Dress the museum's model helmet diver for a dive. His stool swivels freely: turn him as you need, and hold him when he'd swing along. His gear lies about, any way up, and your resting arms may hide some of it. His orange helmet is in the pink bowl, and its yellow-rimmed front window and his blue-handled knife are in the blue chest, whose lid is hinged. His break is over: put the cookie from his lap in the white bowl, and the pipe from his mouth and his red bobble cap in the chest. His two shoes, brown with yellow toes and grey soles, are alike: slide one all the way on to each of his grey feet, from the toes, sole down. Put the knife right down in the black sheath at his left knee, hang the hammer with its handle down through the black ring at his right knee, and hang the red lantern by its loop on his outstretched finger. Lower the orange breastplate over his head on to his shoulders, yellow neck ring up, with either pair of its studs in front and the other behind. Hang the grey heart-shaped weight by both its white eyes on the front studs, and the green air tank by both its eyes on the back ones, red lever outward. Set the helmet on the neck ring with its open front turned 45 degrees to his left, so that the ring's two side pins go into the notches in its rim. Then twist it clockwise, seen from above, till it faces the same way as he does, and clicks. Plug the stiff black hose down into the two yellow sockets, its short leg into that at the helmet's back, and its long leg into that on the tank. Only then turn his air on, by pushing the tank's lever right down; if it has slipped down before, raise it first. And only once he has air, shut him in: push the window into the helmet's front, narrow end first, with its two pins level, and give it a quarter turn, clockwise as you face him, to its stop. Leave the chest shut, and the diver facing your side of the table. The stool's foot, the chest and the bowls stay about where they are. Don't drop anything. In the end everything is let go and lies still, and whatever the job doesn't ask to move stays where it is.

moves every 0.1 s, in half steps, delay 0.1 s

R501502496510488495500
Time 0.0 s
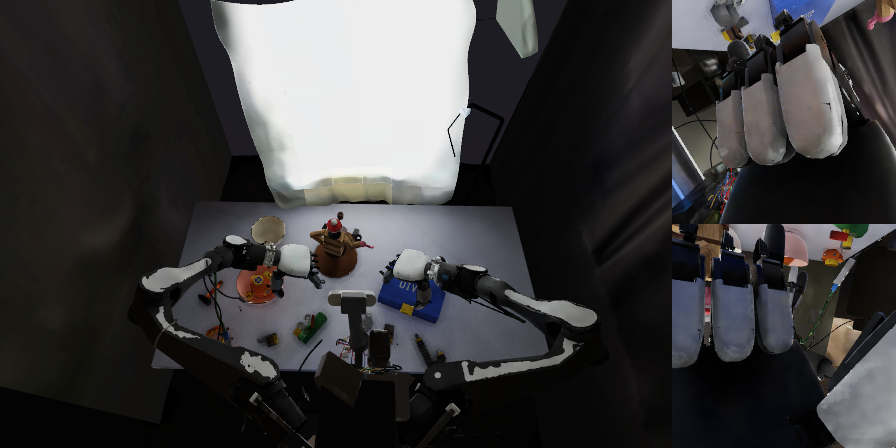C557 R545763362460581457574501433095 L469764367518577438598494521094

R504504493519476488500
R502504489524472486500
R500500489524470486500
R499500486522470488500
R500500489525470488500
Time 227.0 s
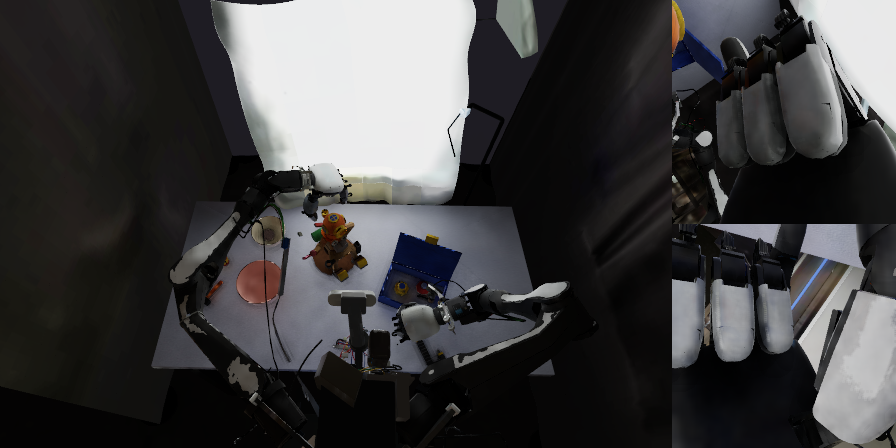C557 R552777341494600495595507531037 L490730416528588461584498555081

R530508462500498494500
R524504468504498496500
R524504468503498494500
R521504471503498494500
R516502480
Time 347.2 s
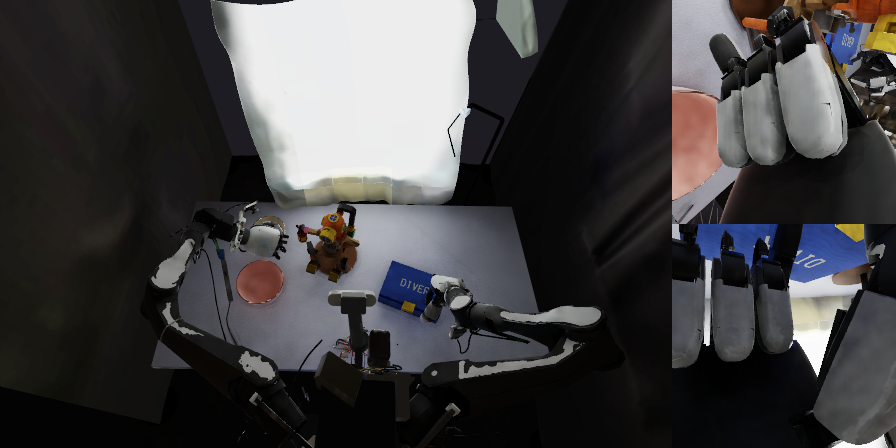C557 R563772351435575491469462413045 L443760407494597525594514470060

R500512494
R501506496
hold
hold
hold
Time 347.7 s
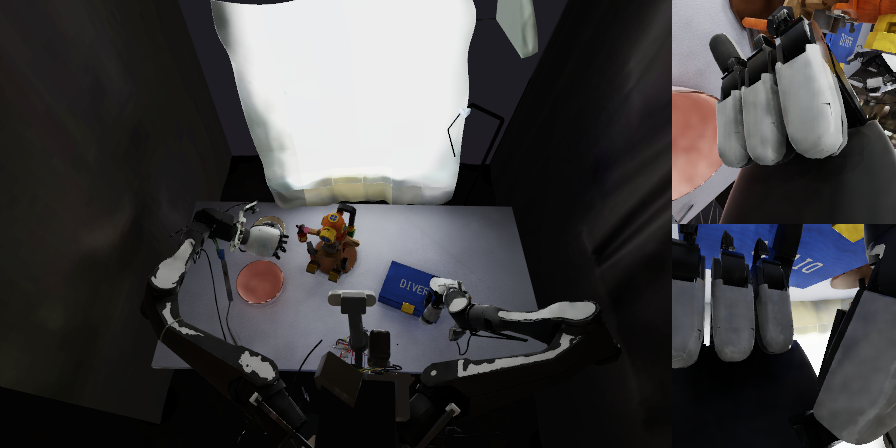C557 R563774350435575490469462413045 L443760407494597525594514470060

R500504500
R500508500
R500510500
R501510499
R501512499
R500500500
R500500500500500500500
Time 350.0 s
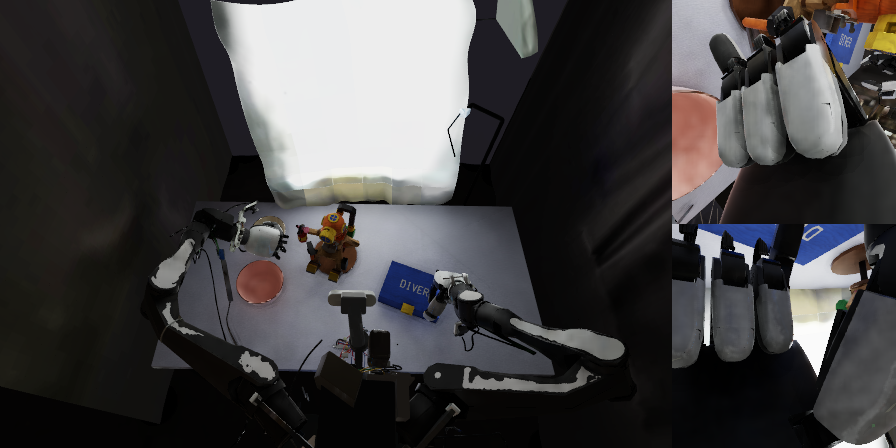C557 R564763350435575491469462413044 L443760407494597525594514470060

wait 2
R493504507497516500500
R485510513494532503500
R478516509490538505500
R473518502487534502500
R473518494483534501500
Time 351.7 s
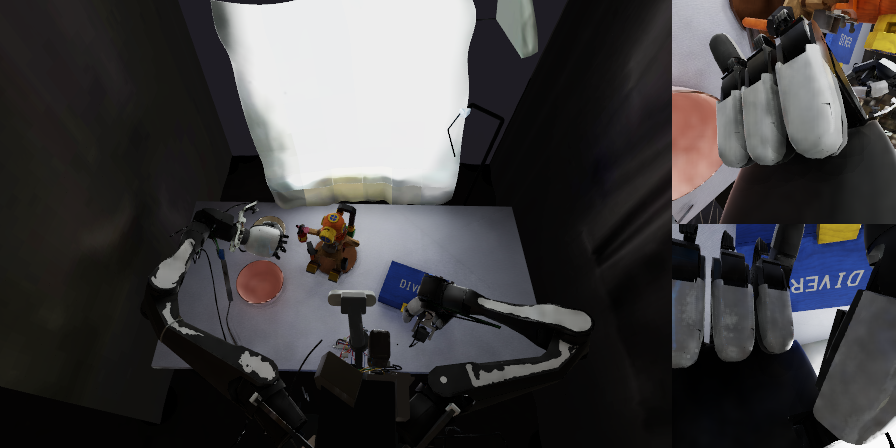C557 R553769344437577514422440479044 L443760407494597525594514470060

R477502498479532502495
R479502499479532502500
R480502501477532501500
R479504502477532501500
R479506502479532502500
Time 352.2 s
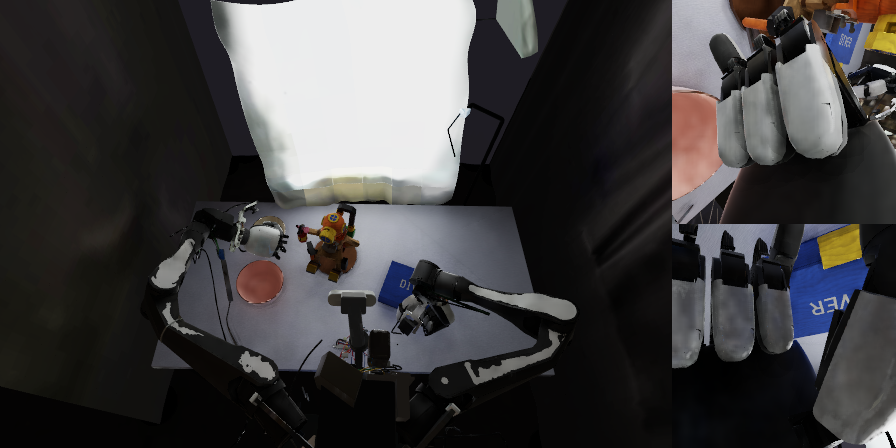C557 R548769343440579517422438514041 L443760407494597525594514470060

R479508502477530501500
R480508501476530502500
R479510502476530502495
R479512499475530501495
R479514499475530501500
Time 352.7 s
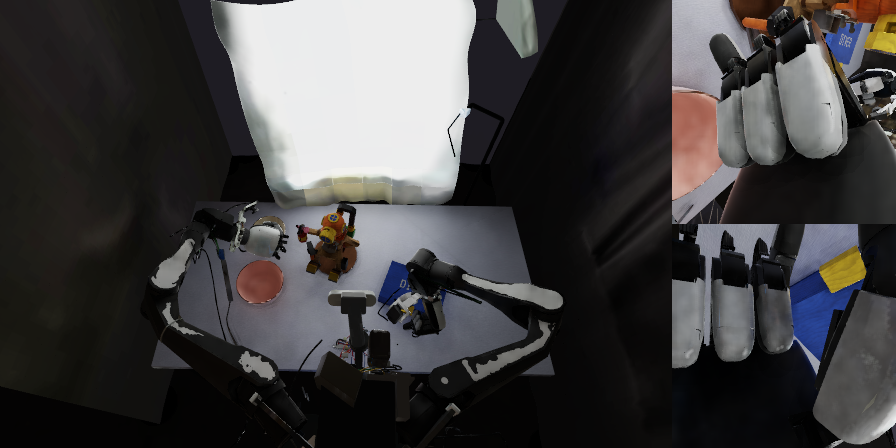C557 R542771343444581518434443548038 L443760407494597525594514470060

R477514498476530502500
R474516498475530504500
R474516498475530504500
R473518497475530501500
R470518494475530501500
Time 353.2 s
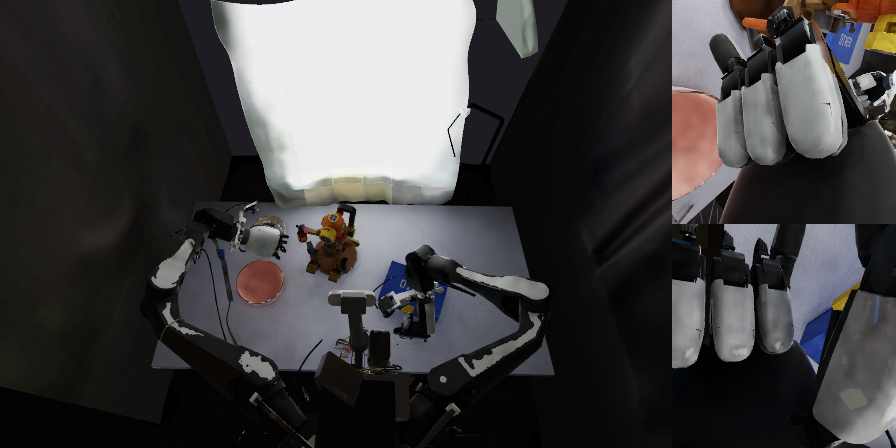C557 R537773342446583515449453573038 L443760407494597525594514470060

R467518489475530504500
R467518486475530504500
R470516483476528502500
R474514484479524502500
R478512485482518502500
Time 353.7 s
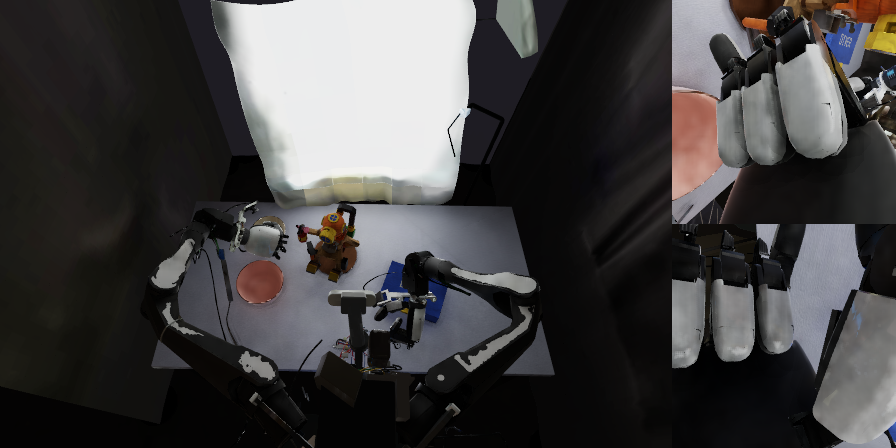C557 R529776339447584512472469591038 L443760407494597525594514470060

R488510492492510500500
R490508493493508499500
R488506492492510500500
R485504489490510502500
R488506489489510500500
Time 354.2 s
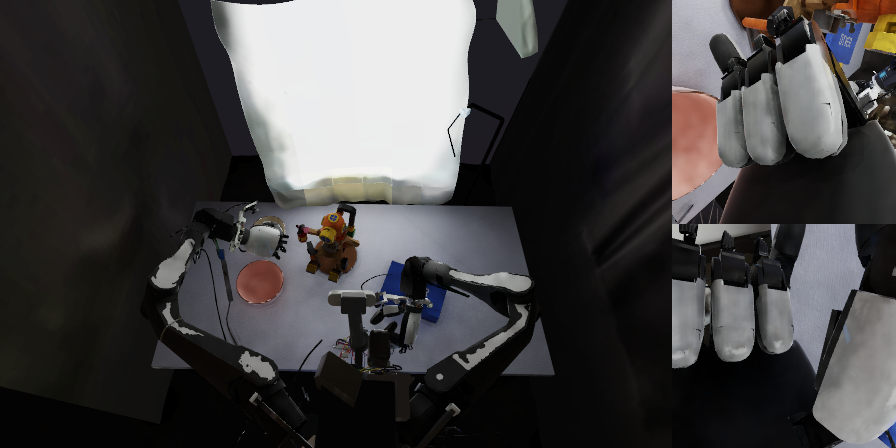C557 R526777337447585510482478596038 L443760407494597525594514470060

R488506489489510500500
R488508492492508500500
R493506496
R499504499
hold
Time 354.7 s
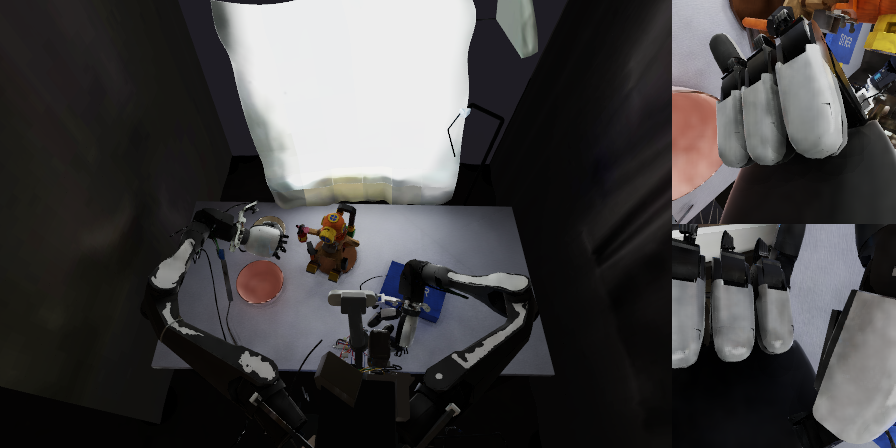C557 R524778335448585508487483598038 L443760407494597525594514470060

hold
R487506491487512499500
R475510480477524498500
R469518474476524500500
R471524476479520499500
R474532487487512496500
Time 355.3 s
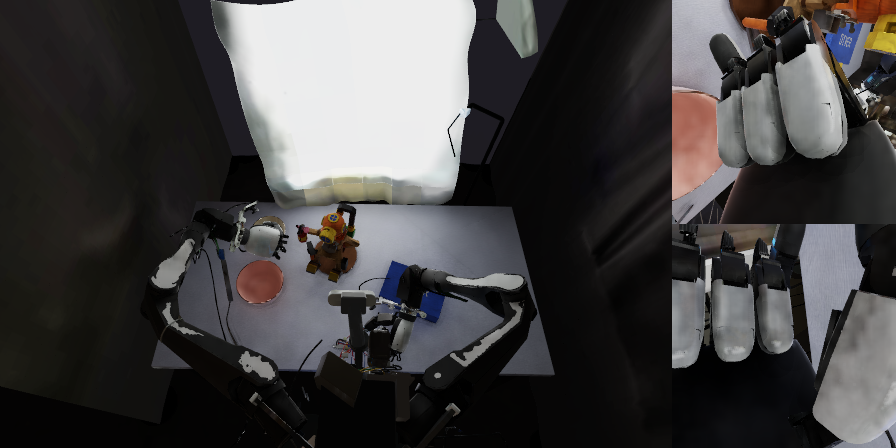C557 R519781332449586503503498600038 L443760407494597525594514470060

R479534494496504499500
R480530498
R484526499
R489518498
R490516499
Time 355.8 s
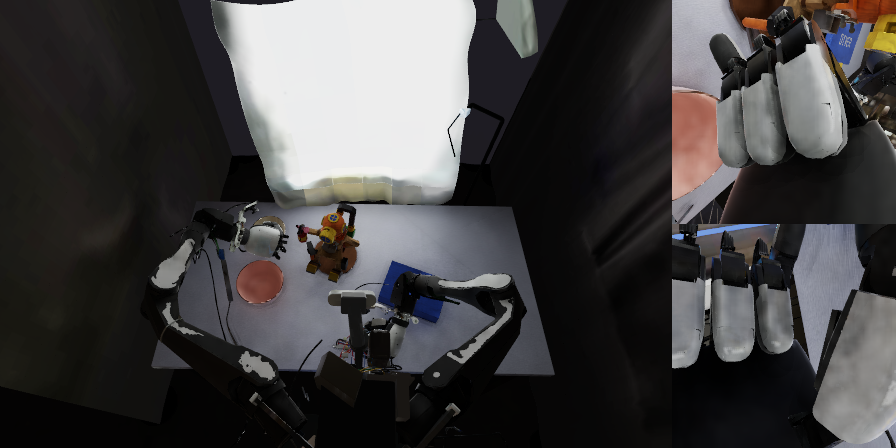C557 R515786331450587503505499600038 L443760407494597525594514470060

R490516499
R490516499
R490516499
R493514499
R494508500
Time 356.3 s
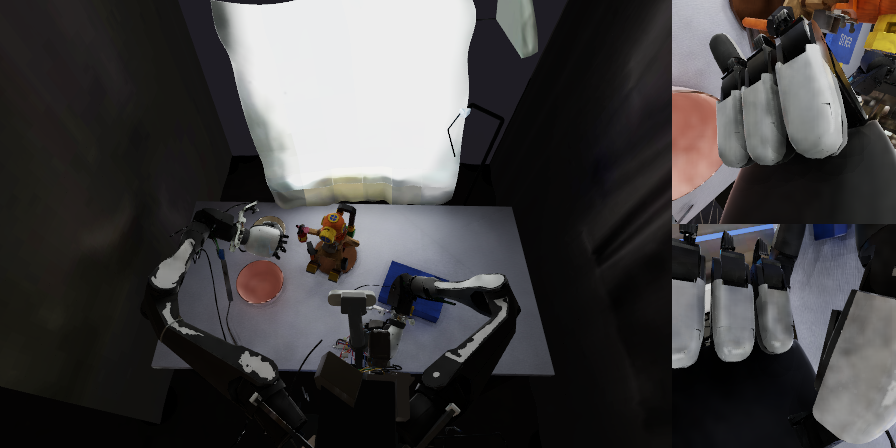C557 R513790331450587503505499600038 L443760407494597525594514470060

R496504499
R499502499499500499489
R499502499500500500489
R499500499500500500493
hold
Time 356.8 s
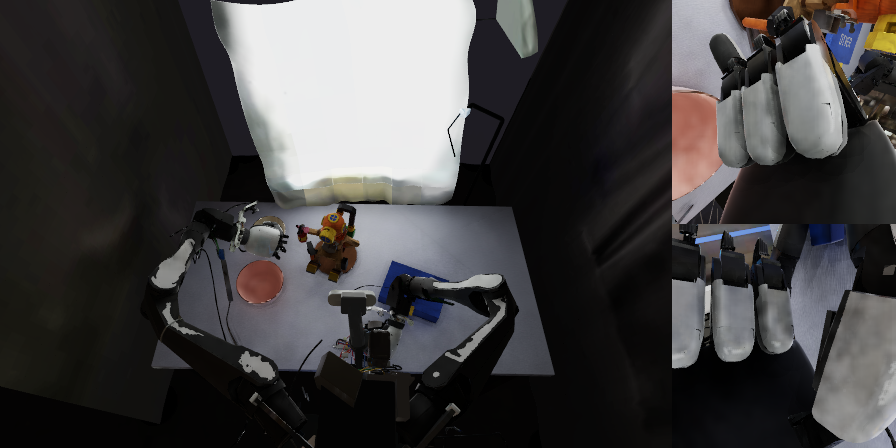C557 R513790331450587503505499600028 L443760407494597525594514470060

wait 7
R500504500
R500506500
R500508500
R501508501
R501510501
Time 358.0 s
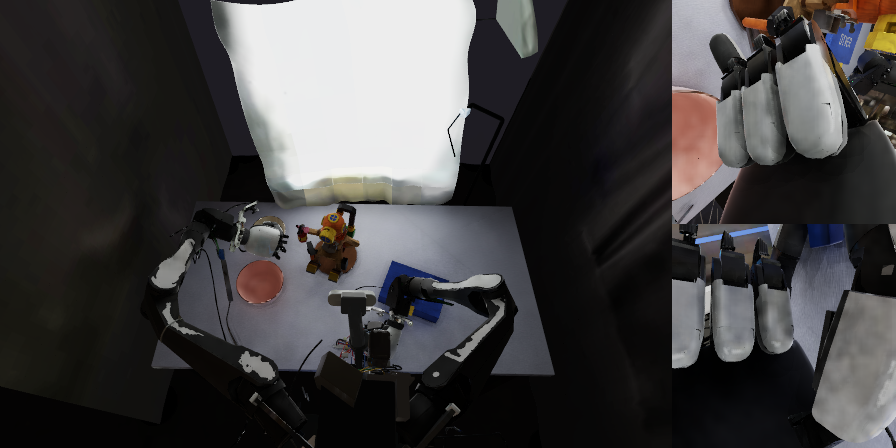C557 R513791331450586502504500600028 L443760407494597525594514470061

R501510501
R499512501
R500500500
R500500500500500500500
hold
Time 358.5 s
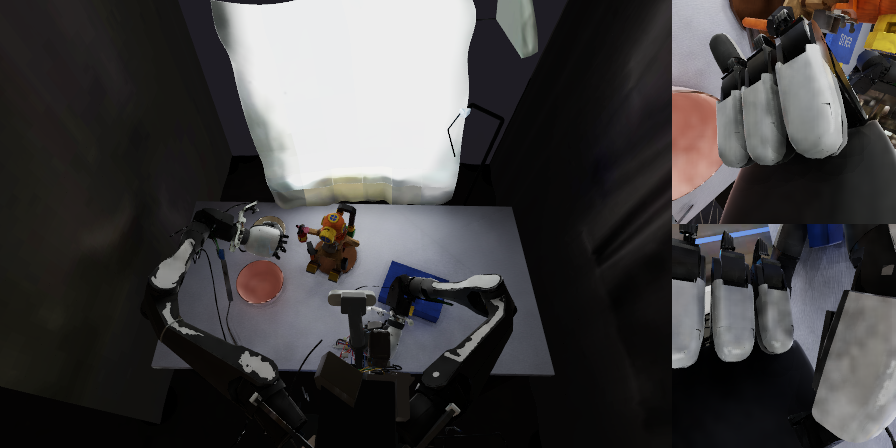C557 R513791331449586502505501600028 L443760407494597525594514470061

hold
hold
R500506500500500500474
R500512500500500500474
R500508500500500500485
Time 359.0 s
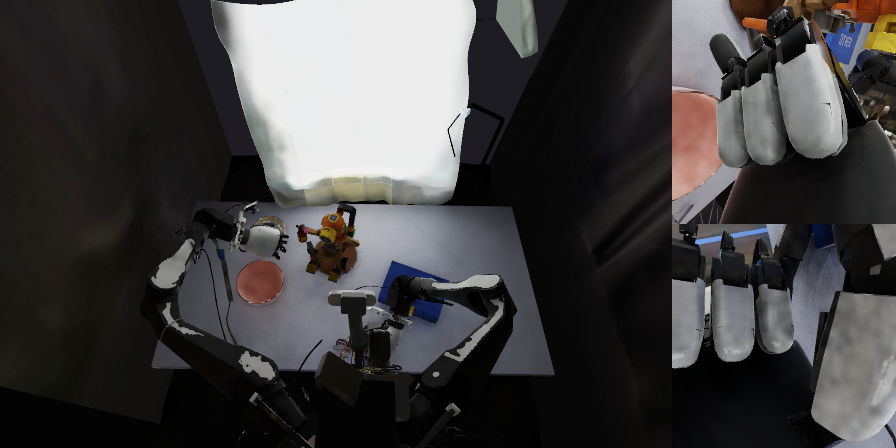C557 R513792331449586502505501600016 L443760407494597525594514470061

R503506500501500499488
R503506500501500499488
R503506500501500499488
R503498500
R503488500
R503480503
R501472501
